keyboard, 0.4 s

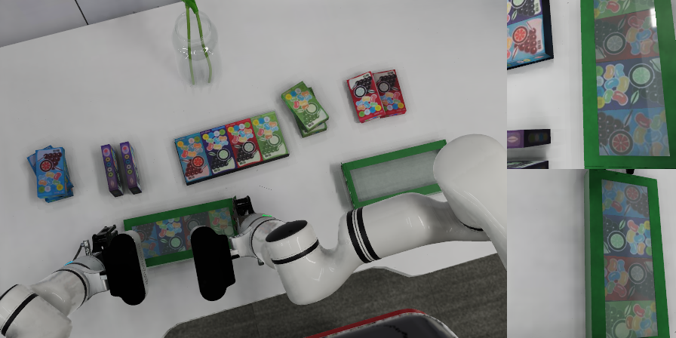R -23 1019 195, -22 93 30, -20 -34 92, 11. L -223 1057 150, 13 92 37, 21 34 -92, 27. Camera 1077, 0 96 27, 100 0 0

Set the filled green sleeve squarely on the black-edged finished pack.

R> d5 f9 w3 x1 L> d2 f1 w2 x17
